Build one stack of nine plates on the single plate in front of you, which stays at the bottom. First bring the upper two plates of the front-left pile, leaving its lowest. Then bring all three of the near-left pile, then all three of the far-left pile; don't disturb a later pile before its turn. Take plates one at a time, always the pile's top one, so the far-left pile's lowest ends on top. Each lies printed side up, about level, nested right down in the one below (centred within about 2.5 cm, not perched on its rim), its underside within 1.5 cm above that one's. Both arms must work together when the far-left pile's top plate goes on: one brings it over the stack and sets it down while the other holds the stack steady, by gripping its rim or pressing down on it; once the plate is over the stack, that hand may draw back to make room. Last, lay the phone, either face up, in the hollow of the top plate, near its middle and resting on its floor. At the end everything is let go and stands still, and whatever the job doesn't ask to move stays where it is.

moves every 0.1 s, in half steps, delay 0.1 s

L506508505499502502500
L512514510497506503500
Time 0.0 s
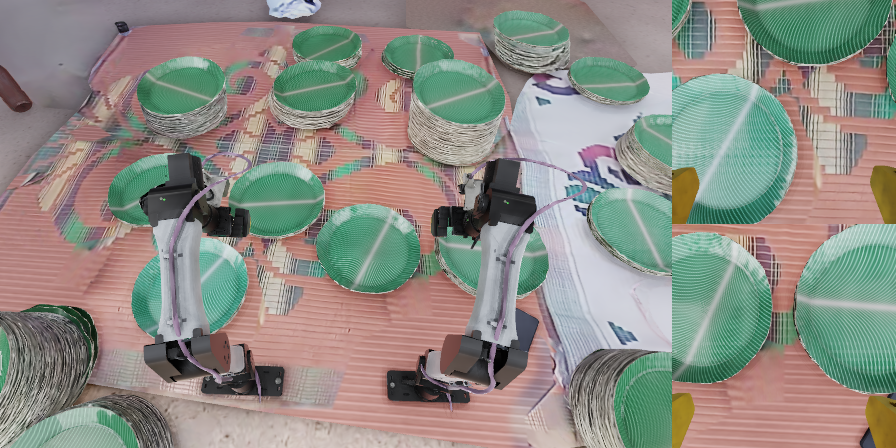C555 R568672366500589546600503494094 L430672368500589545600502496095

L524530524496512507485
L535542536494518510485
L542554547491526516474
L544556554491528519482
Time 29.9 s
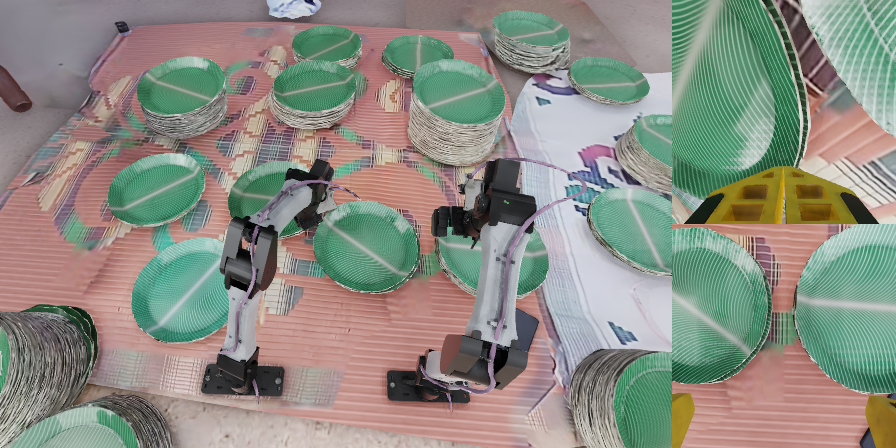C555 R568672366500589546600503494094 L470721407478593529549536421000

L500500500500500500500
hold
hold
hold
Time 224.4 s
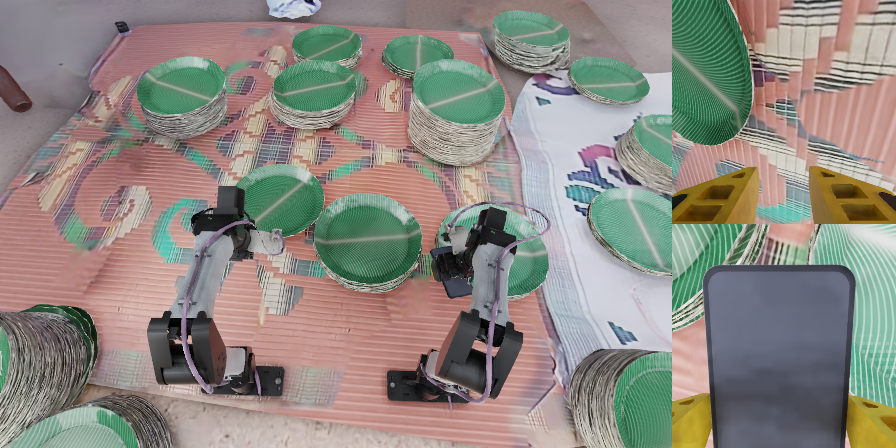C555 R571711360491595528597503522070 L439704375501591540494540409027

R444502544500474497490
R441502547500474497490
R438502550500472497490
R438502550500472497490
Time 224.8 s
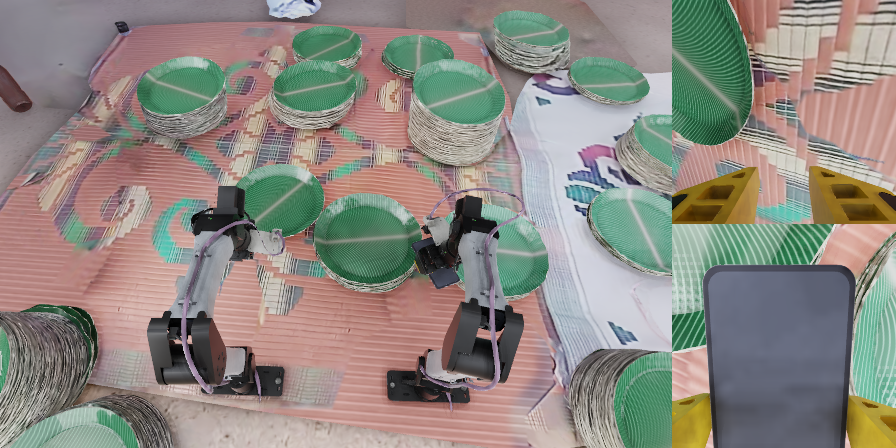C555 R561711366486596526593503538070 L439704375501591540494540409027

R435504550500472497490
R435504550500472497490
R433504550500470497490
R429504552501470498490
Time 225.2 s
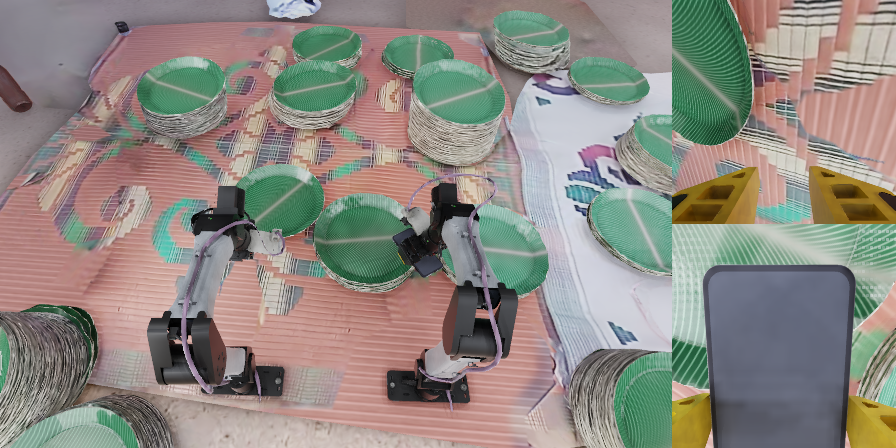C555 R550711374482596523585503552070 L439704375501591540494540409027

R427504551501470498490
R424504551501470498490
R446504535501478498490
R446512532498480499490
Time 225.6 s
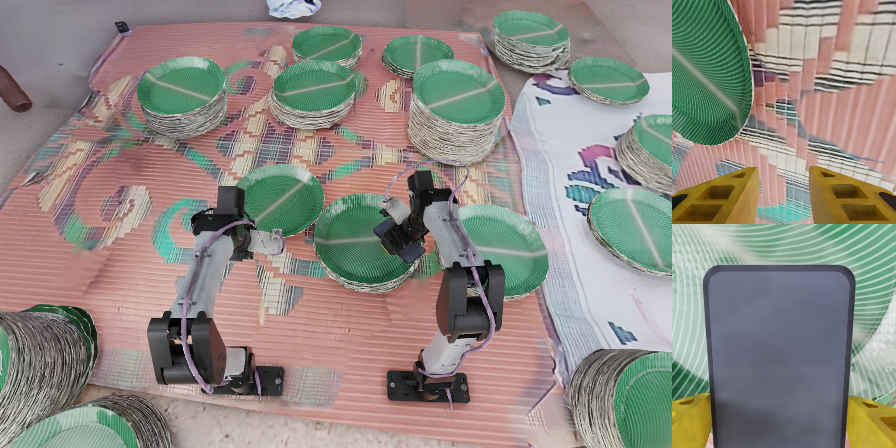C555 R537711384479595521575502566070 L439704375501591540494540409027

R443520532498482499490
R431526540497478497490
R432546539498484499490
R443554535498492499490
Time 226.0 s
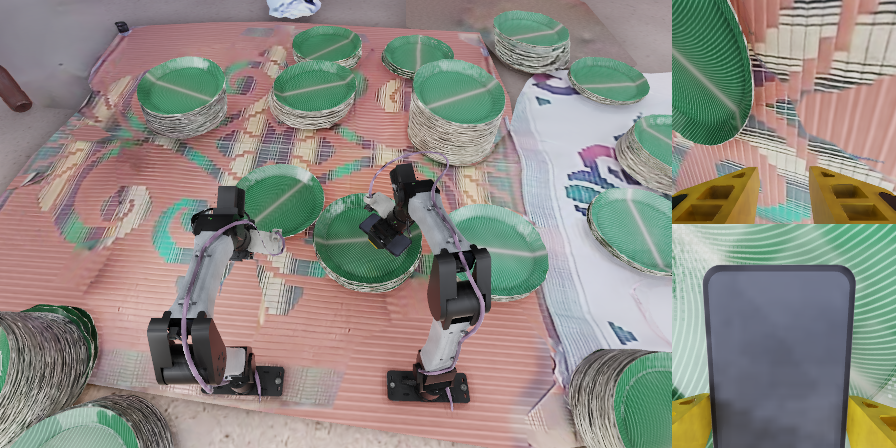C555 R530713389477595519569502572070 L439704375501591540494540409027

R459550526
R472550520
R481546516
R485546511
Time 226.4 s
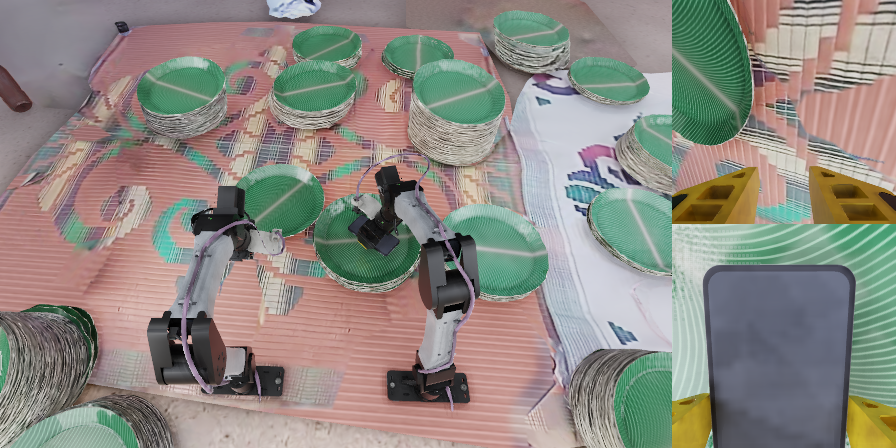C555 R524720393476595518566502575070 L439704375501591540494540409027

R490542502
R491544498
R494542495
R494542495
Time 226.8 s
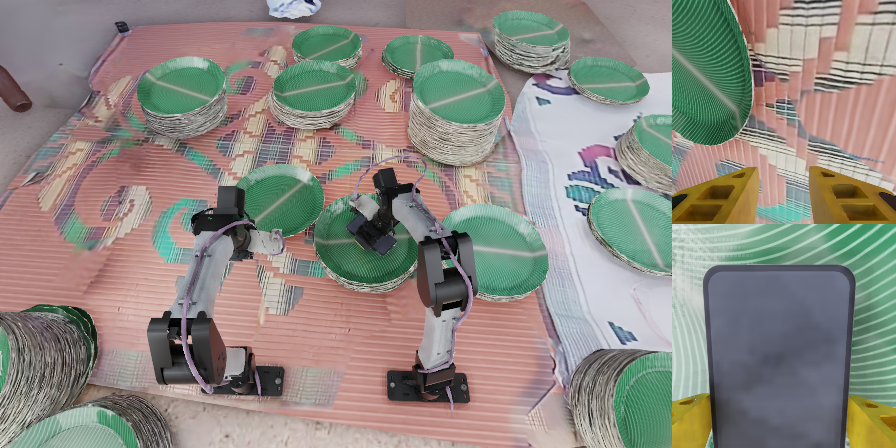C555 R522723395476595520567502574070 L439704375501591540494540409027

R495542493
R495542493
R497540492
R497540492
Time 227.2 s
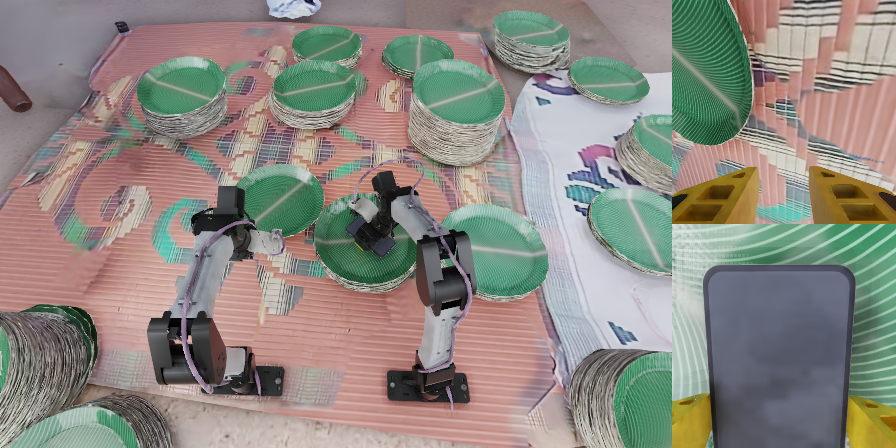C555 R522726395476595520567502574070 L439704375501591540494540409027

R497534492
R497530492
R497526492495502496490
R498526490495502496490
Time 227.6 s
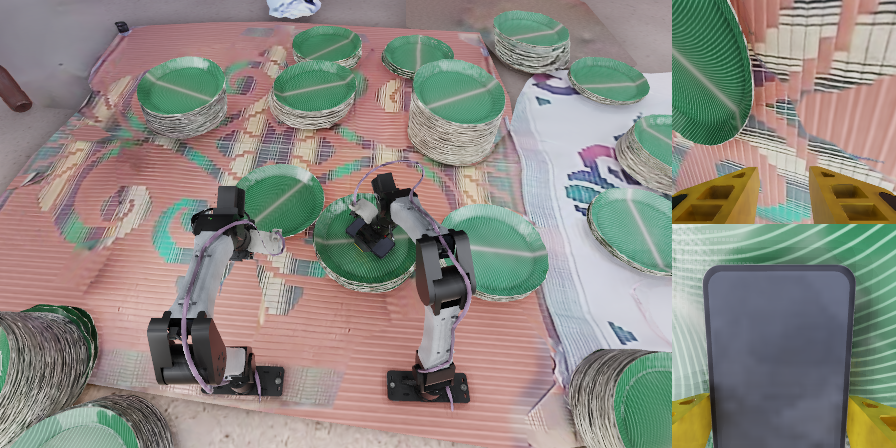C555 R522728395476595520567501574070 L439704375501591540494540409027

R498522490495500496490
R501514493
R501506498
R501506498
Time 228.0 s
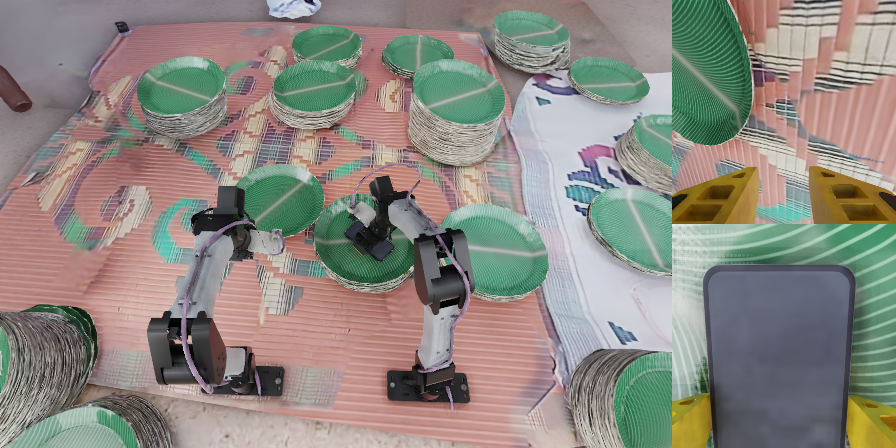C555 R522730394477595519567502574070 L439704375501591540494540409027

R501504498
R503504497
R503504497
R503504497
R503504497
R501504498
R503504497
R501504498
R501504498497500500519
R503502497497500500519
R501500498498500499514
hold
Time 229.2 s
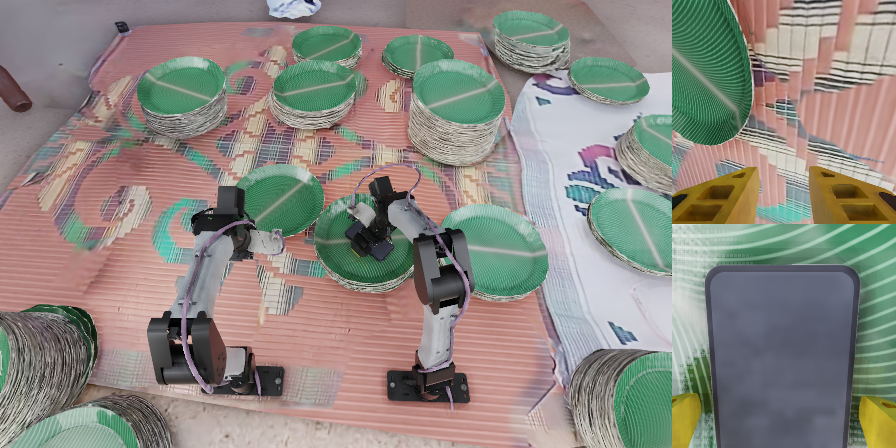C555 R521731394477595519567502574087 L439704375501591540494540409027

R505486497
R507472495
R511446491
R515420486
R525390474
